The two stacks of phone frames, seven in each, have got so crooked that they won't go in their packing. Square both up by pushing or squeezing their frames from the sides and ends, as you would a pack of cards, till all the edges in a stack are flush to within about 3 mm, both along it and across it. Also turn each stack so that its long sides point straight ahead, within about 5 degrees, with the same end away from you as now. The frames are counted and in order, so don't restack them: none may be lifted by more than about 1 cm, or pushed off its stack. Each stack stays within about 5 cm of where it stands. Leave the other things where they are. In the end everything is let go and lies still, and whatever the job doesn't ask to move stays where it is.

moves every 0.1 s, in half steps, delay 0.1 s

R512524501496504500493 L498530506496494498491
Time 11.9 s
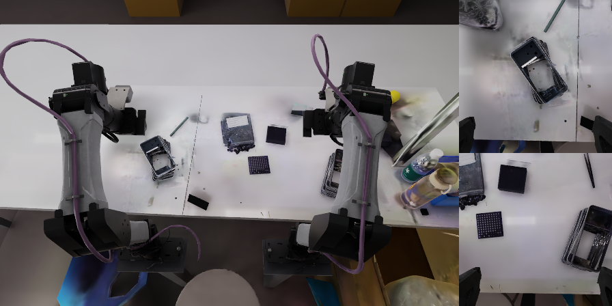C559 R561648358500589546600502496089 L424649361503588547600498496090

R524550505492510502493 L497558514490486499491
R532570506490512503500 L493580518486482497495
R539574510490514503492 L493584522486478499491
R541570518492514500492 L490586527488476499491
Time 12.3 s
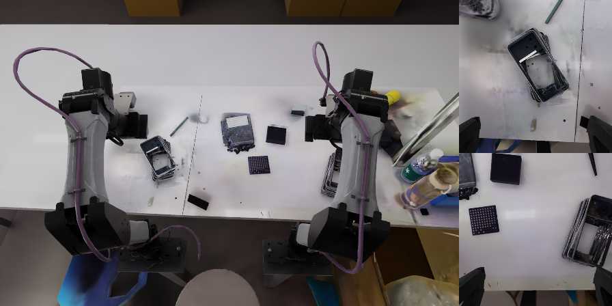C559 R564657356500592539600504491079 L424660362503592540600496502078

R541568520494514500500 L492584529488476499495
R541572520494516500493 L490584529488474499491
R543572518494516500493 L490584531490474499491
R541570518492516500500 L490584527490474499495
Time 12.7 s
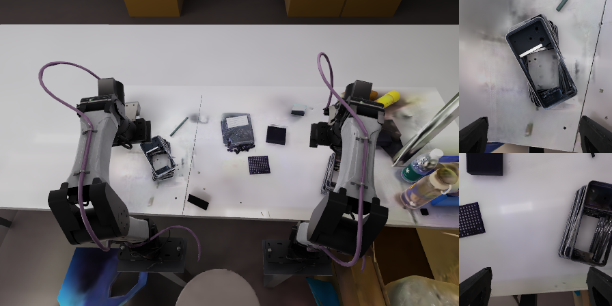C559 R570670358502595532598504483069 L423676366500595531599495515065

R543572518492516500492 L490584527488474501491
R543574518492516500492 L492584527488474501491
R543574514492516500500 L492584527488474501495
R543574514492516500493 L491588523486474499491
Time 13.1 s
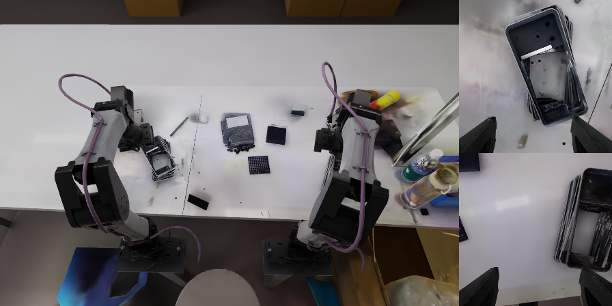C559 R576681359502596527597504476061 L422688369498597525597496524057

R541572514492516500493 L491586521486474499491
R537568512492516500500 L493580518488476501495
R529552510496512500500 L495560512490482501500
R526544506496512500493 L496534504494488502500
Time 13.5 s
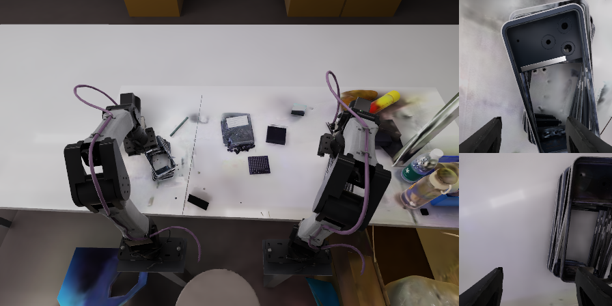C559 R581691360503598521595504469055 L421700373497598518594496535048

R522540507496510500493 L498514500496492502500
R522540505494510500500 L498508494496496502500
R518540501494508500500 L500508492496496502500
R514532497494508500500 L499508490494498502500
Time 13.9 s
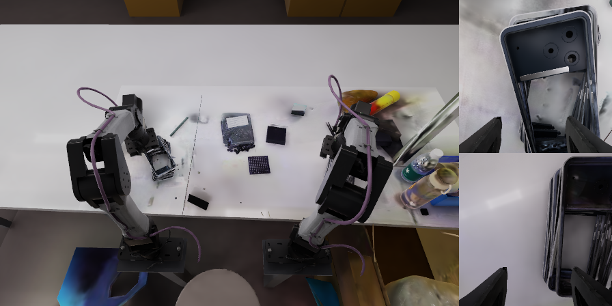C559 R584696362504598519594503465048 L421701374497598519593496537048

R512528497496506500500 L499508488494498502500
R510526497496506500500 L499508488494498502500
R510528495494506502500 L499508488494500500500
R510528495494506502500 L501506490
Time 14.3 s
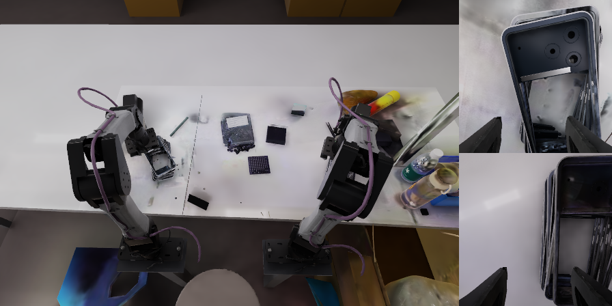C559 R585699362505598519593502464048 L421702374496598518593497538048

R510526495494506502500 L502504494
R506518496496504500500 L500502496
R504512496
R502510494
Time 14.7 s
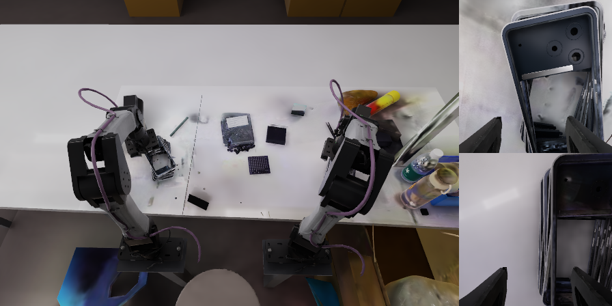C559 R586701362505598517593502462048 L421702373496598517593497538048

R500510494
R500510492
R500510494
R500508494
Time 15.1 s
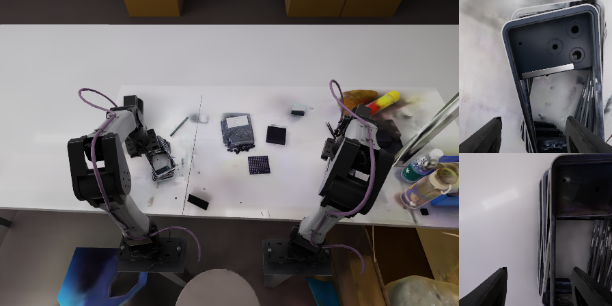C559 R586701362505598517592502462048 L421702373496598517593498538048

R500504496
hold
hold
hold
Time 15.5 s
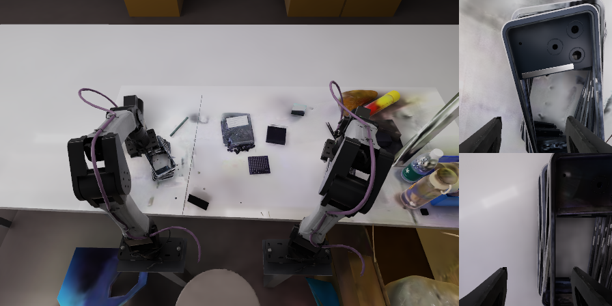C559 R586702361505599516592502461048 L421702373496599517593498538048

hold
R510528501500502500500 L496528502
R520556503 L492558502
R520554503 L492558500
R510554501502500500495 L494556500
R500546502506498498495 L492546502508498502500
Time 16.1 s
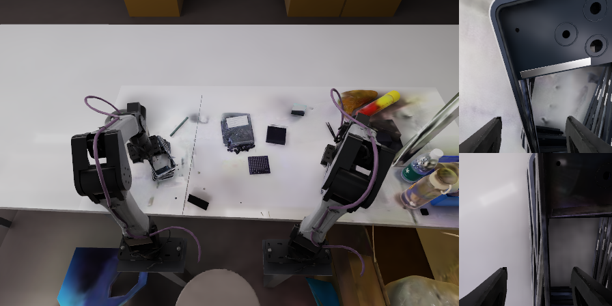C559 R588711360504599513591502459046 L421711370496599512593499537048

R498532504506498498488 L494532506510498501494
R500518506506498498488 L494518508508498502494
R505500516506498498488 L493502516508498502488
R503496514506498498488 L493498514508498500488
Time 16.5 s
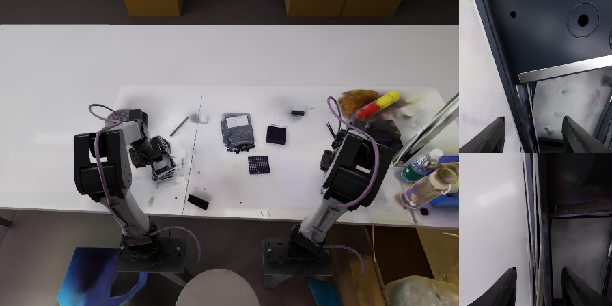C559 R588715359504599515591502459030 L421715370496599514593498537039

R500498508504498500488 L493498510506498500488
R500498508502498500488 L494498508504498500488
R498498506502498500489 L496500506504498500488
R498498504500498500491 L498500504502500500488
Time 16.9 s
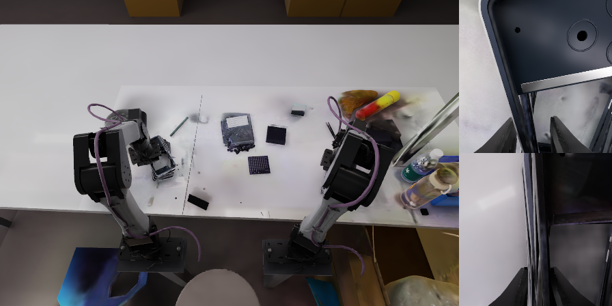C559 R588715360505599515591502459012 L420715371496599516593498537021

R500498502500498500493 L498500502502500500489
R500498502500498500495 L500500498500500500491
R500498502500498500495 L502500498500500500493
R500498502500498500495 L502500498500500500495
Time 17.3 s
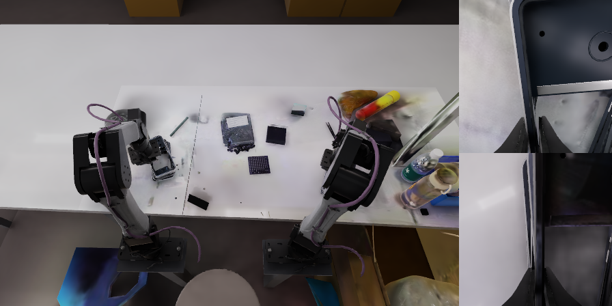C559 R588715360505599516591502459005 L420715371496598517593498538005

R500498502500500500495 L502500498500500500495
R500498502500500500504 L502500498500500500495
L502500498500500500495
R502498500500500500531 L502500498500500500531
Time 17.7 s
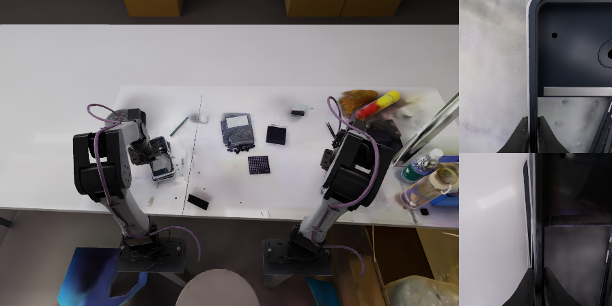C559 R588715360505599516591502459010 L420715371496598517593498538009

R502498502500500500531 L502500498500500500531
R500498500500500500519 L502498500500500500523
L500494504
L500494504
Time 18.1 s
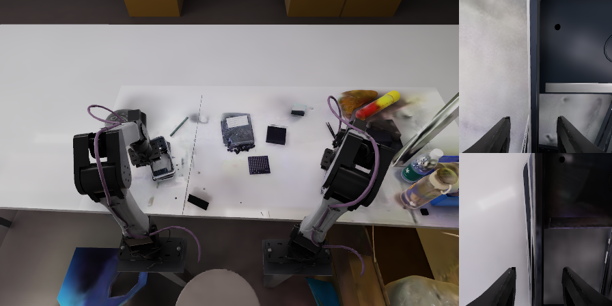C559 R588715360505599516591502459035 L420716370496599516593498538036

L500494504
L500494504
R502518504500500500507 L498512508500500500506
R504536506500500500507 L499530512500500500506
R504534508 L499530512
R502536504 L498538506
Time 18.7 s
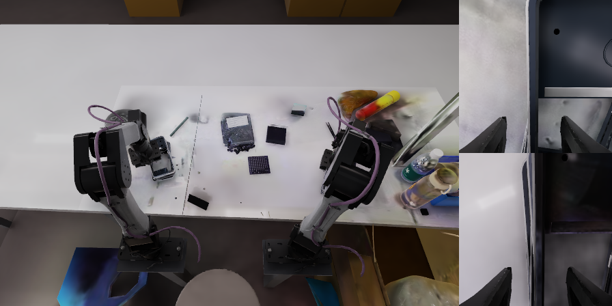C559 R589718361504599514591502459041 L420717372496599516593498538041

R500532498 L500538500
R498530494502500498494 L500536496500500500495
R493528490500500500494 L502532492498500500495
R496520494502500500490 L502524494498500500491
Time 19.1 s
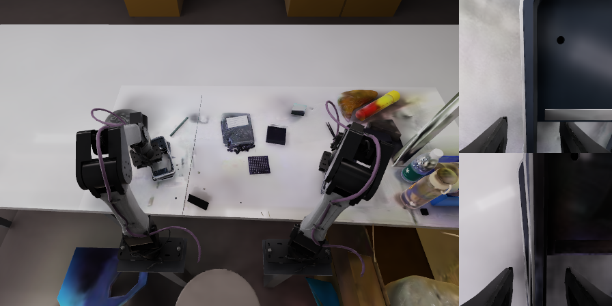C559 R589721361505599515591502459034 L420721372496598517593498538036

R498514496502500500494 L502520496498500500493
R498512494500500500489 L500518494498500500488
R496512494500500500492 L500520492496500498491
R494512492500500500488 L500518492496500498488
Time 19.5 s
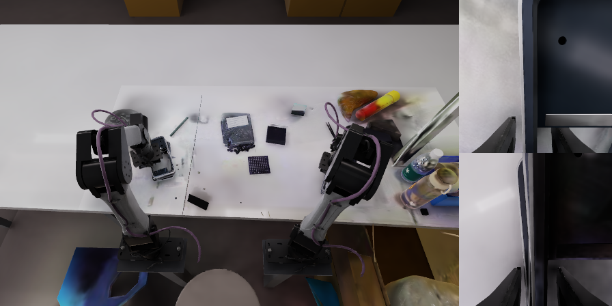C559 R589721361505599516591502459022 L420721372495598518593497538023

R494512492498500500488 L502516492496500498488
R496510492498500500489 L502514492496500498489
R500504496498500500492 L502510494498500500492
R502504496498500500494 L502506498498500500494
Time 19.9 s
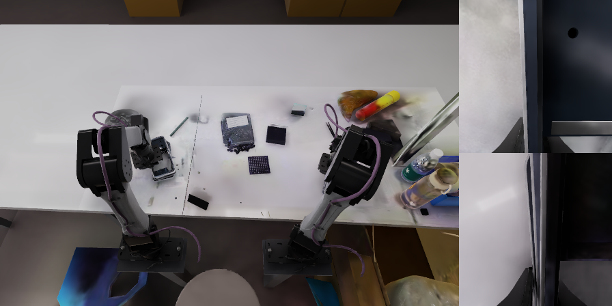C559 R588722360505598517591502459005 L420723371496598517593498537006

R500504496498500500495 L502504498498500500495
R500504496498500500495 L500504496498498500495
R500504496498500500495 L500504496498498500495
R500504496498500500504 L500504496498500500495
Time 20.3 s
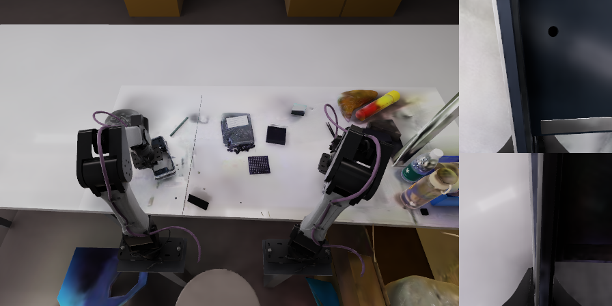C559 R588722360505598517591502460005 L420723372496598517593498537005

R498500496 L500500496498500500504
R498496496 L500498496
R498496492498486500500 L498498502498514500500
R497496486498472500500 L496498506498530500500
R495496482498458500500 L497498512498546500500
R493496478500450502500 L493498516498556500500
R489496477500444504500 L495498516498560500500
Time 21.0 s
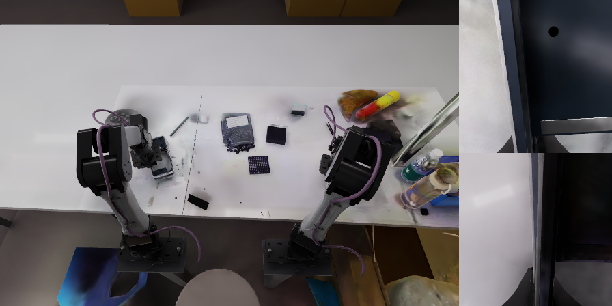C559 R590722359504598517597500475005 L419722373498598518598498522005

R487496477498442504500 L497498516498562500500
R485496481498456504500 L501498510498548500500
R483496483496470504500 L502498506498534500500
R485496483496484506500 L502498500498522500500
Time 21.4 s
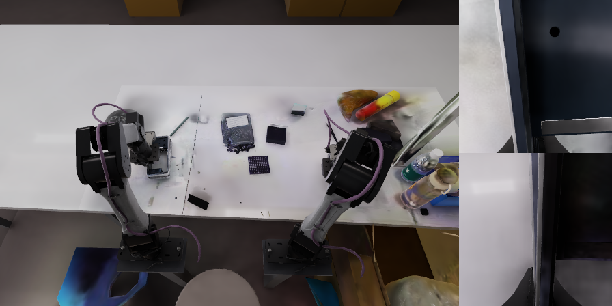C559 R590722359502598519600500494005 L419722375501598518600498504005

R485496483496492506500 L500498500498514500500
R485496483496496506500 L498498498498510500500
R485496483496496506500 L498498498498508500500
R485496483496498506500 L498498498498506500500
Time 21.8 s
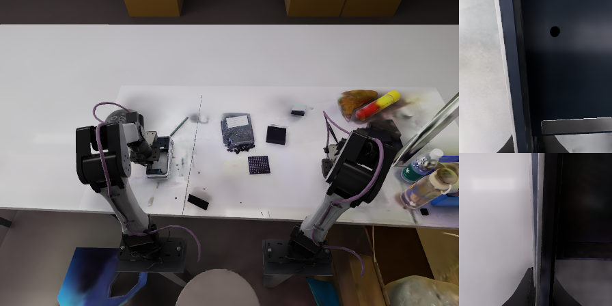C559 R589722358501598519600500497005 L419723375502598518600498499005

R487496487496500506500
R489496491
R492496492 L500498496
R494498494 L500498496
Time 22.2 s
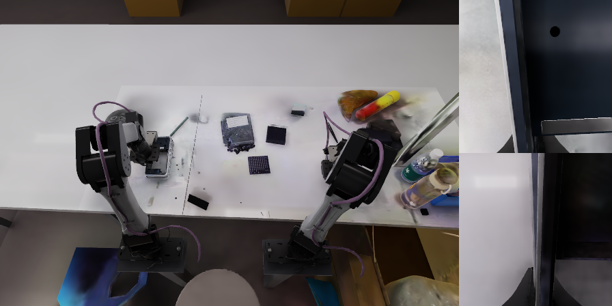C559 R588722357499598518600502498005 L418722376503598518600498497005

R496498496 L500498496
L500498496
L500498496
L500498496
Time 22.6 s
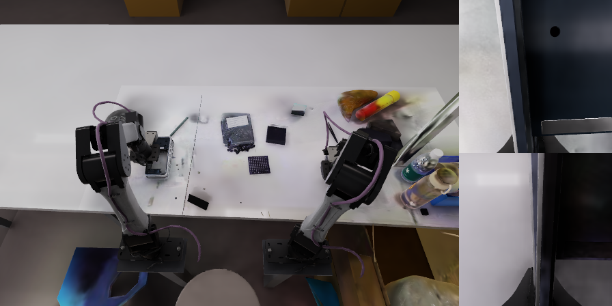C559 R588722356498599517600502498005 L418722375503598518600498497005

hold
hold
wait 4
R500498502502500500535 L500498498500500500535
R500496500502500500535 L500496496500500500535
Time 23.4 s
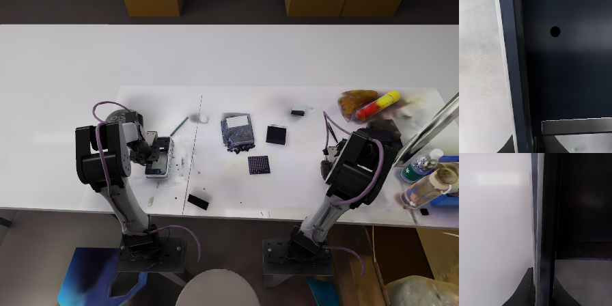C559 R587722356497599516600503498018 L419723374503599516600497497018

R502474504504500498524 L500474500504500500524
R509452510506500494500 L496452506506500502500
R513430513508500494500 L496430508508500504505
R517418521510500491500 L495412522512500503500
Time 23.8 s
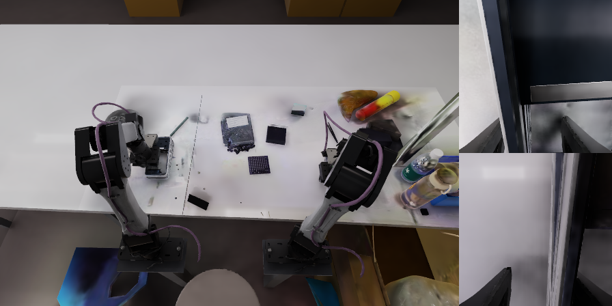C559 R585719352494599513600506498042 L420720370505599510600495498043

R522408527498510492508 L494400530504490504507
R522406527484520493508 L494398530490480505505
R536430496482530495521 L512428497486470503520
R540464464482534495517 L526464462486466501518
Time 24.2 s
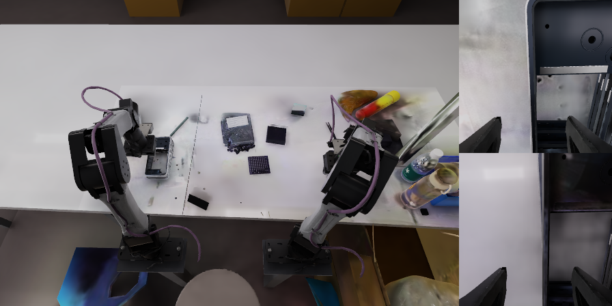C559 R588704356497599511599505489061 L418704374503600509600497507062

R538500436480534499509 L540500432484466499510
R535502452486524497500 L529496452492476500500
R532500468494518494518 L521486477504478502518
R531498476498514492518 L515486489508480504517
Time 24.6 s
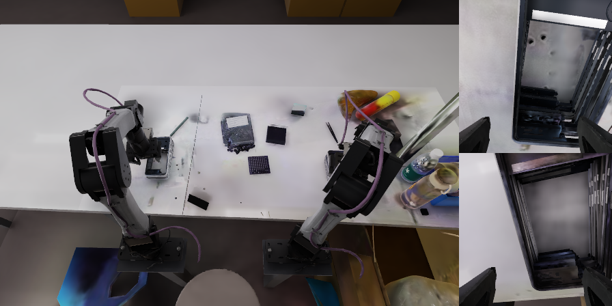C559 R591704346494600502597506475078 L423705364504600499598497520079

R533498478500514492509 L519490487508482504509
R535494482499514490500 L518490491508484504500
R533490488501512488500 L516490497508486504500
R530490492501508488500 L512490499508488504500
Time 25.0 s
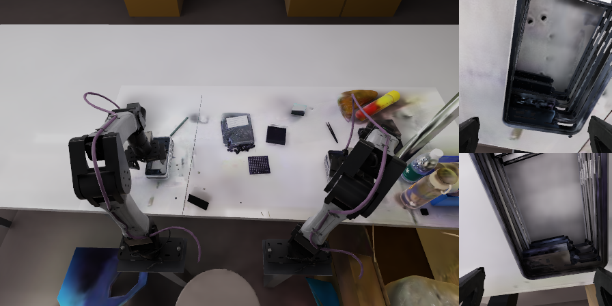C559 R593704342493600500595506468083 L426705360504600497596497527083

R530492492501508488500 L512492499508490504500
R532492492501508490500 L512492497510490503500
R531494490501508490500 L512492497510492503500
R528494496501506490500 L508492504510494503500
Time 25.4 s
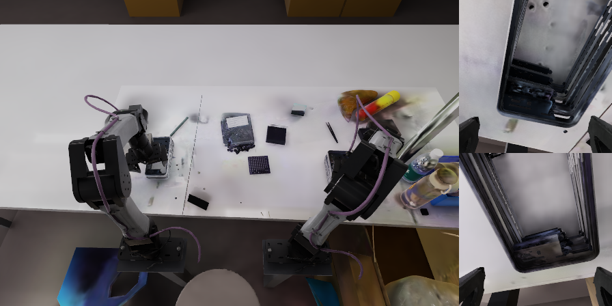C559 R594704340493600499593506465083 L427705357504600496595498531083

R524494503501550488500 L507492512510450503500
R520494507501594488500 L503494514510404505500
R520494507501632488500 L503494516508368506500
R523492509499652488500 L503494516508348506500
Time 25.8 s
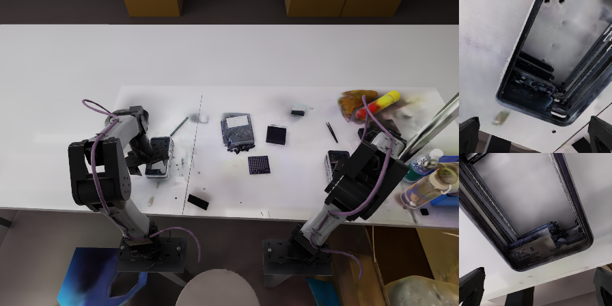C559 R594704339493600499577504437083 L427704357503600497580500560083

R523492509499662486500 L503494516508340506500
R525492511499666486500 L503494516510334505500
R525492511501622486500 L503494516510378505500
R523492513503576488500 L503494516510424503500
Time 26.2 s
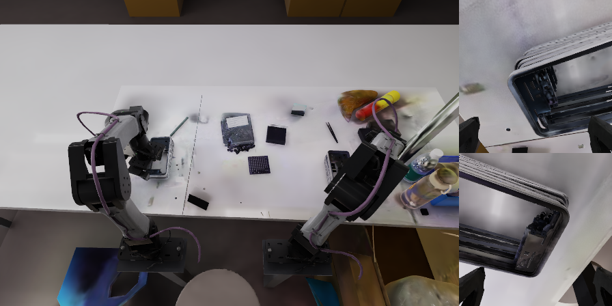C559 R594704339495600499511499401083 L428704358502600497514503599083

R523492513505540488500 L503494516510462503500
R523492513505520488500 L503494516510482503500
R523492513505510488500 L503494516510490503500
R523492513505506488500 L503494516510496503500
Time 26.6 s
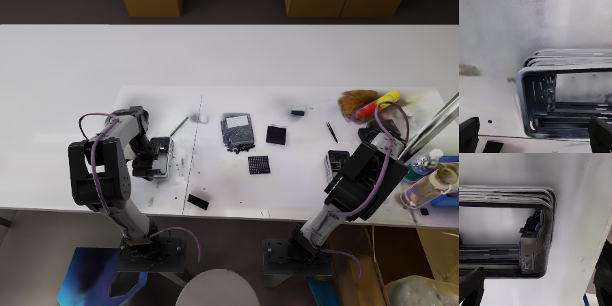C559 R594704339495600499499499400083 L428704358501600497502503600083

R523494511505502490500 L503494516510498503500
R521496509503500490500 L501496512508500502500
R516496505502498492500 L498500508
R512496503 L498502504
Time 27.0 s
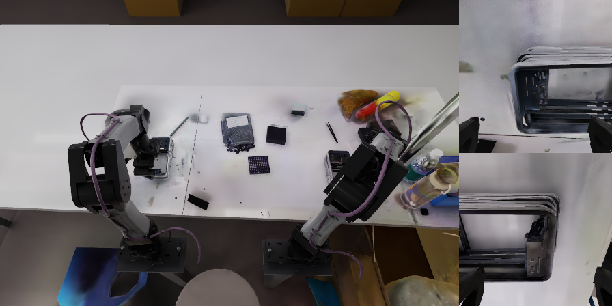C559 R596704340499600501497501400083 L428703360501600502501498600083

R506496502
R504496502
R502498502
hold
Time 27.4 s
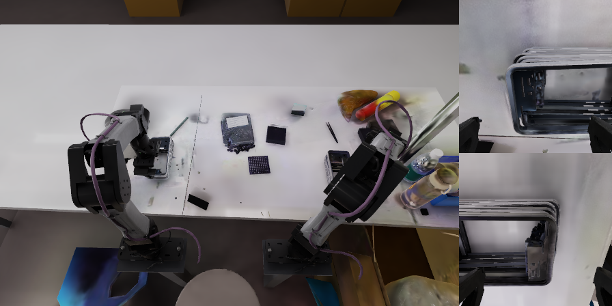C559 R597704340500600501497501400083 L428703360500600502501498600083

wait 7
R502512502 L496514504
R506522502500502502500 L493526510
R506542502 L495546510
R502562500 L497560510
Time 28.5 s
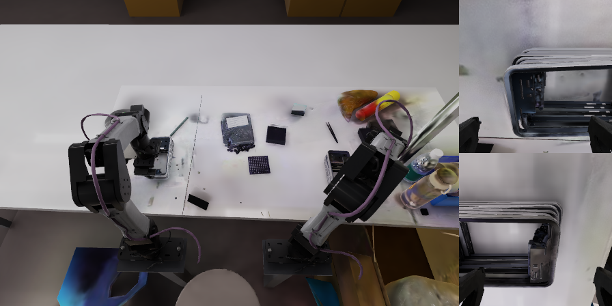C559 R598704341502600503497503400083 L428706360501600501502499600083

R491574490496502504500 L496560504
R483578483494502506500 L496552502
R485556485496502506495 L496532506506498502495
R491538490496502504495 L495518510506498502495
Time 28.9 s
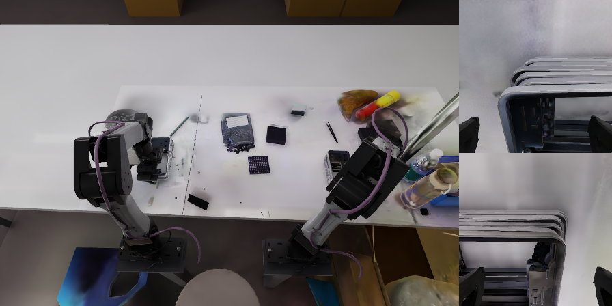C559 R597712340502600502497502400081 L428714358501600500502500600082

R494526494498502504491 L495508514504498502491
R491524490496502506491 L497504512502498500491
R487524489494502506491 L496504506500498500491
R487524487494502506491 L496504506500498500491
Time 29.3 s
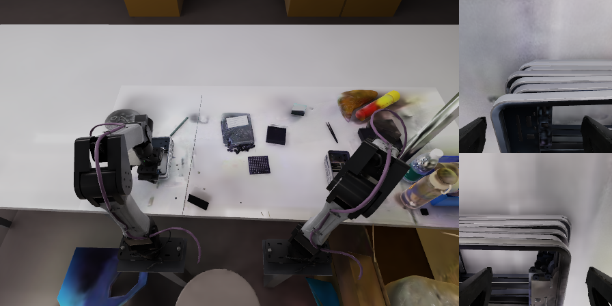C559 R598713341503600503497503400067 L428715359500600501502499600068

R487522487494500506491 L496502506502498500491
R489516491496500506491 L496500506502498500491
R496506496498500502491 L498500504502498500491
R498502500500500502491 L498498504500500500491
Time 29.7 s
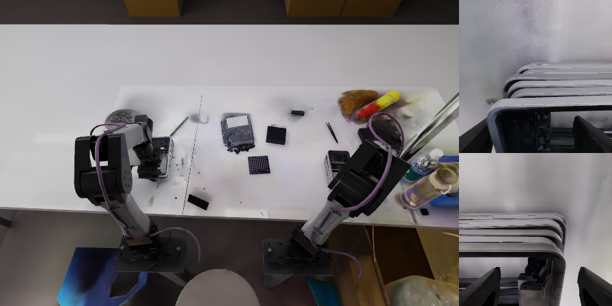C559 R597715339501600501497501400053 L428715360500600502502498600055

R498500502500500500491 L500498502500500500491
R498500500500500500491 L500498502500500500491
R498500500500500500491 L500498502500500500491
R498500500500500500491 L500498502500500500491
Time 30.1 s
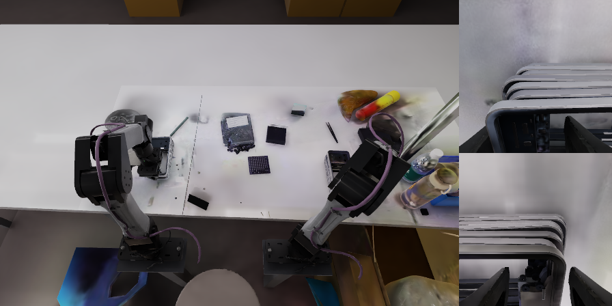C559 R597715339501600501497501400042 L428716360500600501502499600043

R498500502500500500491 L500498502500500500491
R500500500500500500491 L500498502500500500491
R500498500500500500491 L500498500500500500491
R500500500500500500491 L500500500500500500491
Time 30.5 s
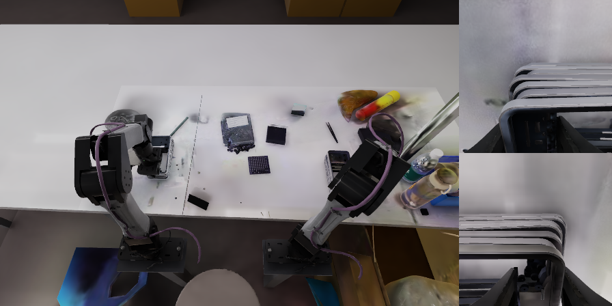C559 R597715339501600501497501400028 L428715360500600502502498600030

R500500502500500500491 L500500500500500500491
R500500502500500500492 L500500500500500500491
R500498500500500500495 L500500500502500500493
R500500500500500500495 L500500500500500500495
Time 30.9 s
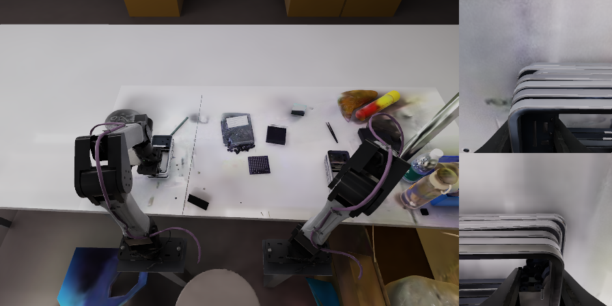C559 R597715339501600501497501400025 L428715360500600501502499600025

R500500500500500500506 L500500500500500500495
R500500500500500500540 L500500500500500500540
R500500500500500500540 L500500500500500500540
R500498500500500500528 L500500500500500500529
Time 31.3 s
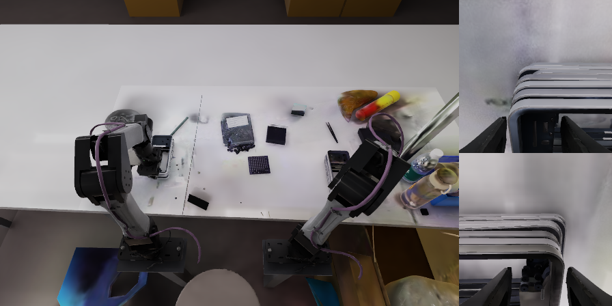C559 R597715339501600501497501400065 L428715360500600501502499600065

R500498500500500500506 L500500500500500500507
hold
hold
hold
